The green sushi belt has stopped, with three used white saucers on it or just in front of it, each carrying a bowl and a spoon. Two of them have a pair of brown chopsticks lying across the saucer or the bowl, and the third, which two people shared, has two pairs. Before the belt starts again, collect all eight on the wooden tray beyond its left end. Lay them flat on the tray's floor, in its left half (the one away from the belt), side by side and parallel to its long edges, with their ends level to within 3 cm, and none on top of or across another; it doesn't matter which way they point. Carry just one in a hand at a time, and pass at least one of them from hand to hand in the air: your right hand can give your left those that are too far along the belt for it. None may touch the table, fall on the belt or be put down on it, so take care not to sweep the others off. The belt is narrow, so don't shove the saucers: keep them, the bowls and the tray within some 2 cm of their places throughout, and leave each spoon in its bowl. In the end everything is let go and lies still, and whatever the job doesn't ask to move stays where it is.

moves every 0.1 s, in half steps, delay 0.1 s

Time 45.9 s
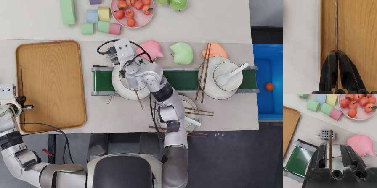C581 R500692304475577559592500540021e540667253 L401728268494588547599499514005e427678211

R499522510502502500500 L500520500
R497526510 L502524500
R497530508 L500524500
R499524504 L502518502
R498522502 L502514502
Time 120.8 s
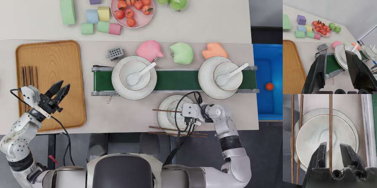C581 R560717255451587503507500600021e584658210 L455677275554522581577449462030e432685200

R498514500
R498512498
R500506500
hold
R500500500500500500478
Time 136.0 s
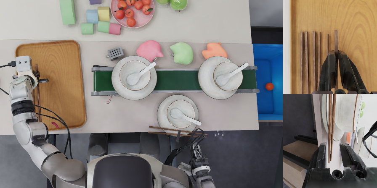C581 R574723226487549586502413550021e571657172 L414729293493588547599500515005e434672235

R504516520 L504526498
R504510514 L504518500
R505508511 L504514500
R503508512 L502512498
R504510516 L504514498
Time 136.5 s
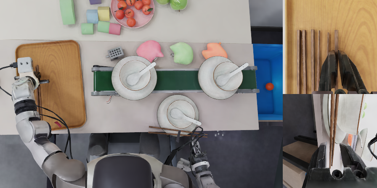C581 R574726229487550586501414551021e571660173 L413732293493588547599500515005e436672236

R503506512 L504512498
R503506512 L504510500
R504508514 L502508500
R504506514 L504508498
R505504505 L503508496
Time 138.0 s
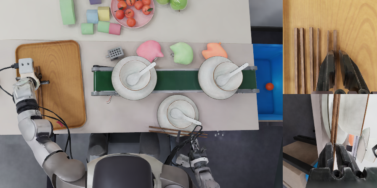C581 R574728231489550586502414550004e571662174 L413733293493588547599500514009e437673237

hold
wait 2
R498480498 L500486500
R496458500500500502496 L500472500
R479438507499500512496 L511460505503502496500
R462430517498500520496 L515454504507502493500
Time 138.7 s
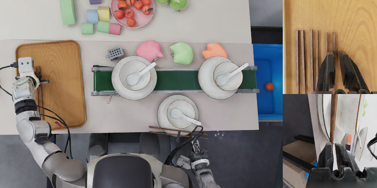C581 R574723230489551585503414552004e571658173 L414730293494588547599499514009e435672235

R443436525496500531496 L530458510513504488518
R431444531494498535496 L538460515516506484518
R441460525496498529496 L534468516514504486510
R441464527494500531496 L534468514516504486500
R438466534492500533496 L542468515520506483500
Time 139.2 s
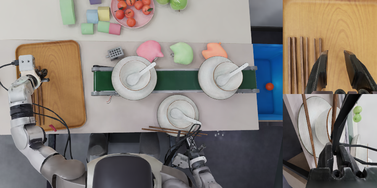C581 R562712235478552582522420556004e573648174 L422723296504584555599489510026e432673230

R445470531494500531496 L536468514518506486500
R448474537492500531496 L538462517520506483500
R445476545488500534496 L542458517522504483500
R453478540492500529496 L536464512518504486500
R455482542490502530496 L544460513522504483500
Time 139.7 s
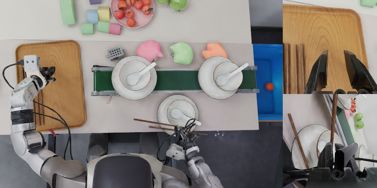C581 R551706243465551579540432562004e576648178 L431717298516575564597477503026e430675226

R452484550486500534496 L552458512524506481500
R459488541487500528496 L541462509520504483500
R461490539484502530496 L543454509522504483500
R453488546482500534496 L553450506524506481500
R462490535487500528496 L541460505520504483500
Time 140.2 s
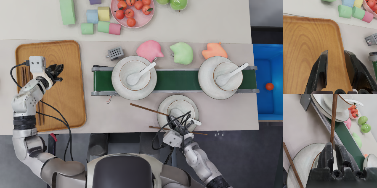C581 R542703255454548575553448567004e580653185 L442711299528563572593465494026e430678222

R463494529481500529496 L543452503522504483500
R456490536478500531496 L550448500524504481500
R462488533485500526496 L540456499518504486500
R463492523479500525496 L540450499520504485500
R455486528477500529496 L546448494522504481500
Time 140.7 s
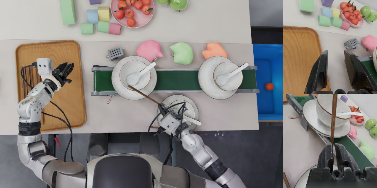C581 R534701262445547569563468571004e582659196 L452703299538550578589456485026e432682219

R461484525483498524496 L539454493520502483500
R458486517479500525496 L539450491520502483500
R450480522477500525496 L547444488522502481500
R454480522481500523496 L541452489518502484500
R451484514476500521496 L539448487518504484500
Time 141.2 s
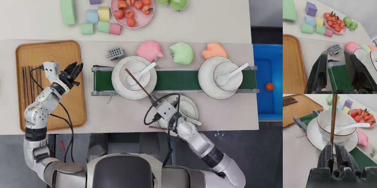C581 R524696269435544562566492574004e582665206 L464694296546533582581447475026e434687216

R446480517477502523496 L544446482520504483500
R452478518480502519496 L540454483518504484500
R452484518476504517496 L540450481518502484500
R444480523474504519496 L541444477518502482500
R446480521478502519496 L539450477516502484500
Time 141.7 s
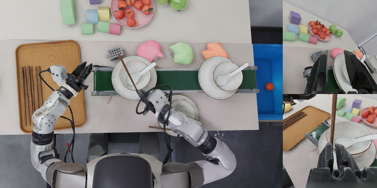C581 R513691272429543556567513573004e579671217 L472685294551518584575442467026e438690214

R448484521476504515496 L535452477516504484500
R447482527478504515496 L535456477514504484500
R445478527480504515496 L535458477514504484500
R470488522487504508496 L524474483509502491500
R476486519491504505496 L516482486507500493500
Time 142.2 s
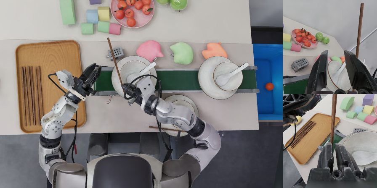C581 R500688276425543550565535568004e571676230 L481674290555502583567439457026e442693213

R476482521493502507496 L515484488505500493500
R470478520495502509496 L515484488505500493500
R478480519497502506496 L513486488503500496500
R482480518499502504496 L511488491503500496500
R490482515 L507494493
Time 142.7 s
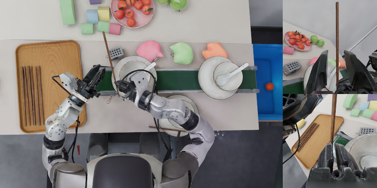C581 R495688278423543547564543563004e566677235 L484671287556496583564438455026e444695213

R493484511e485506510 L506496501
R497482510e487508506 L507498507
R499480512506502501496 L507500511
R504482516508504499496 L506504513
R501482512506502501496 L503504508
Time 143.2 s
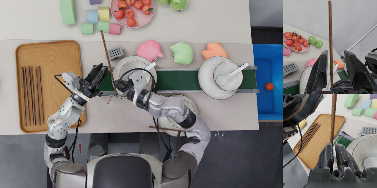C581 R493687278423544546564545563004e564679236 L486669288556495582562437453026e445695215

R501484510506502501496 L500504504
R501490508
R500494504
R498496502
hold
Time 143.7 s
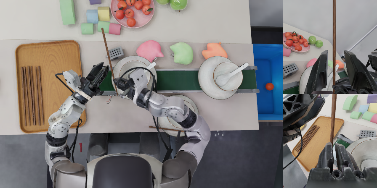C581 R494686280424543548564544563004e564678237 L487670289556495583563437454026e445695216

hold
hold
hold
L505500507
L510500513
L512500519
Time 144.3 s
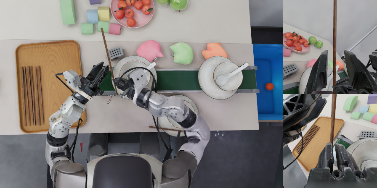C581 R493685280423542548564544563004e564678237 L487669290556495583563437454026e446695216

L506502513
L505500511
L508500513
L510498515
L508500515
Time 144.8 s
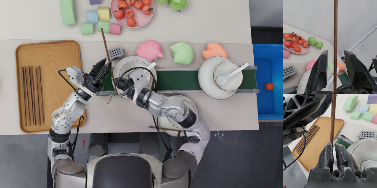C581 R493685280423542548564544563004e564678237 L489670293556495583563437454026e447695219

L505500511
L503498508
L502498504
L502496502502502500475
L502496502502502500475
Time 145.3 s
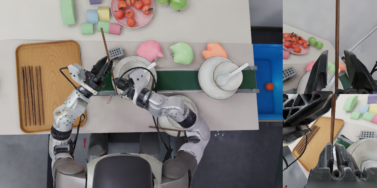C581 R493685280423542548564544563004e564678237 L490670294556496583563437454013e448695221

L502496500502502500488
hold
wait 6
R500500498500498500519
R500500498500498500519
R500500500500500500513
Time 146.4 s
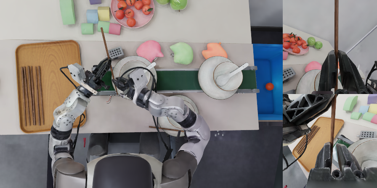C581 R493685279423542548563544564020e564678237 L490669294557495582562437453006e448695221

hold
hold
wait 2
R515494494 L488504503
R529490486 L477508507
R550496484499492494500 L457526509493498507496
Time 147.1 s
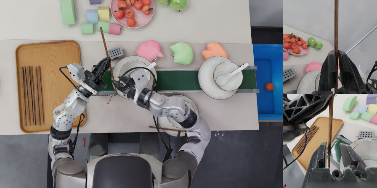C581 R496685280425543550565543562021e566677236 L488669295556494583563438453006e447694220

R563506484499486490500 L444544507487496510496
R547508490499488490500 L460534503489498507496
R550518498499488488500 L464536500489498507496
R561526505498486484500e518486484 L458544501485498512496
R580536510498486480500e522480481 L446558501482496516496
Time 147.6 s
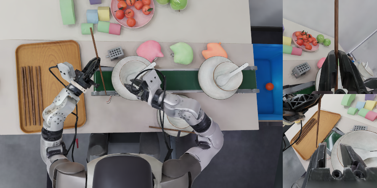C581 R508687278423549541562538569021e573672231 L478678296554506584570441460006e441692218

R581532504497484478500 L443558499480494517496
R587530499497484476500 L443556497480494519496
R586528493495484478500 L441556497480494519496
R558520495496490486500 L459538497487496512496
R557518491496492486500 L457536497485494512496
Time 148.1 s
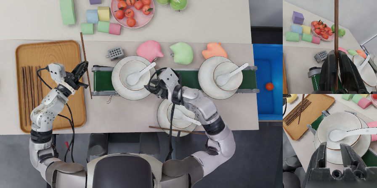C581 R525693278427561531558530576021e578665226 L467689296549525583578446470006e436688215

R565516484496488486500 L451540494484494514496
R584520481498488480500 L441548493480494519496
R557512487499490488500 L459534493487494512496
R554510483499490488500 L459532493486494514496
R564512476498490486500 L452536490484494514496
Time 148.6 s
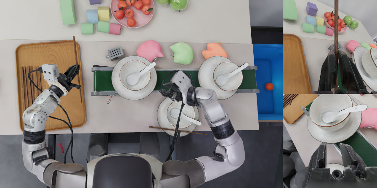C581 R537695274430568523553526581021e581659221 L459697294544538581584451478006e433685214

R581516472498490482500 L440544487480492519496
R554506483501492490500 L457530491487494512496
R554500483501492490500 L458528489485494512496
R563504472501490488500 L454532486484492514496
R580508466500488484500 L443538483480492519496
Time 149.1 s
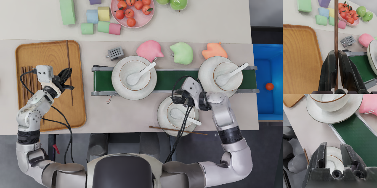C581 R551699267436575516549524584021e583654216 L450703292536552578590459486006e430682213

R552500481503490490500 L458528487486494514496
R552498481505490489500 L458528485484492514496
R561504470501490490500 L456528483482492514496
R576508460500488486500 L445532481480490519496
R550498482505492491500 L460522487486492514496
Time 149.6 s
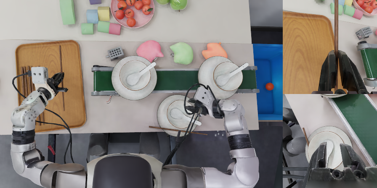C581 R562701260440580510544522587021e583649211 L442709289527564572594467494006e428679213

R550500478505490491500e500494486 L460520485486492514496
R557506469505488491500 L453522482484492516496
R571514457502486488500 L445526479480490519496
R549504476503490490500 L460516485488492514496
R545512470503488492500 L460516483486492514496
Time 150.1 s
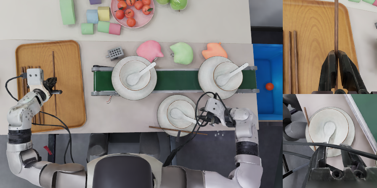C581 R574703252444583507537518591021e584648207 L434715286516575565597478502006e427677213

R549524454499486494500 L455518479484490516496
R559534442499482492500 L446524472478488519496
R549544440497480492500e501524494 L448526472480490519496
R535548443493480495500e500524500 L453526476484490518496
R524546447492484499500 L459524479486492516496
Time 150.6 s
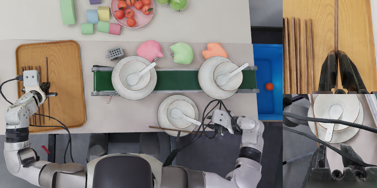C581 R582709244446584502525514596021e584653205 L427720281504583555599489508006e426675214

R518540451492488499500 L464518484489492511496
R517528462492492497500 L472512487491494507496
R513522472494494497500 L477510491495496507496
R507522477494496499500e499502506 L481512492497496506496
R505522475494498499500e501500508 L483512494499496504496
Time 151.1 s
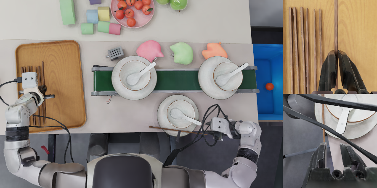C581 R583716238446584495515515598021e584659205 L422724279497587549599497512006e426675215

R505520477494500499500 L485512494499496504496
R508518481494500499500 L487516494
R508516483 L487516494496496502496
R507518479494498499500 L487514494496496502496
R507514479494498499500 L489510495
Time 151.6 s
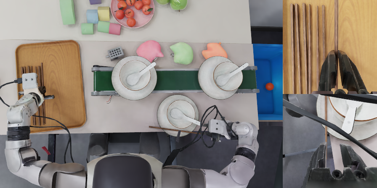C581 R583719237445583494512515598021e583661206 L421727278495588548599499513006e427676215

R508510481494500497500e501494506 L490504497
R510506483494502497500e502488504 L492502499
R508502487496504499500 L492502499
R507502491 L492500499
R509500489496504497500 L494500499
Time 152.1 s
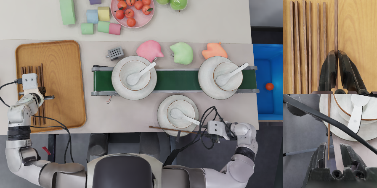C581 R582721236445583492511516598021e583661207 L420727278495588548599499513006e427676215

R511500489496504497500 L494498499
R507500491 L494498499
R503500496 L496500499
R504500498 L496500499
hold
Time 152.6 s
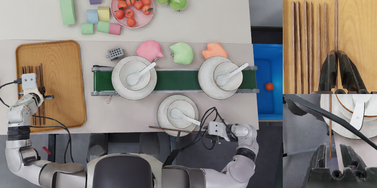C581 R583721235446583492512518598021e583660207 L420727278494588548599499514006e427676215

hold
hold
hold
R502496500500500498500
R502492500501500496500
R500496500500498498500
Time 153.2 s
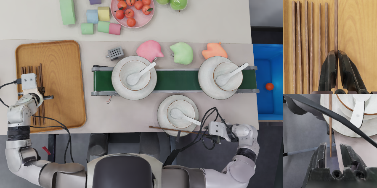C581 R584720234447584492513518598021e584660207 L420727278494588548599499514006e427676215

R494502503
R495504505
R498506496
R500506496
R500504496
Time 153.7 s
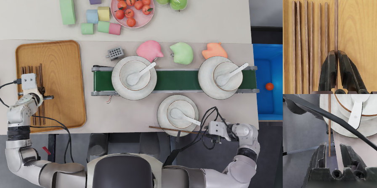C581 R584720235447585492513517598021e584659207 L420727278494588548599499514006e427676215

R500504496
R498504496
R498502496
hold
hold
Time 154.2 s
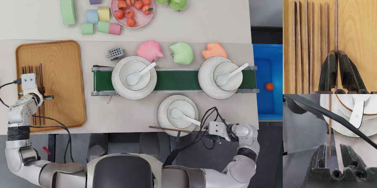C581 R584720235447585492513518598021e584660207 L420727278494588548599499514006e427676215

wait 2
R500504498504500503500 L500506500
R500510498509500505500 L500510500
R498514498513500504500 L500516500
R500516498515500504500 L504524500
R498520498512500502500 L504526500
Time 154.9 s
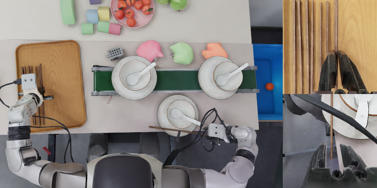C581 R583723234444583496511513599021e583662206 L419729278494588548599500514006e427676215

R498524498508500503500 L502524500
R498514502 L502516500
R498514500e499504508 L502512502
R498514496 L504510501
R498514498 L504512500
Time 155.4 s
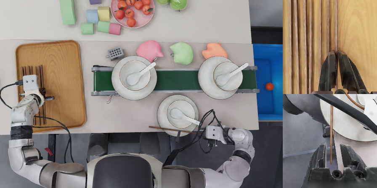C581 R582727234443582498510510599021e582666206 L419732277493588547599500514006e428678215

R500510498 L504506503
R498512498 L502506502
R498514498 L502506502
R498512498 L502504504
R500506498 L504502503
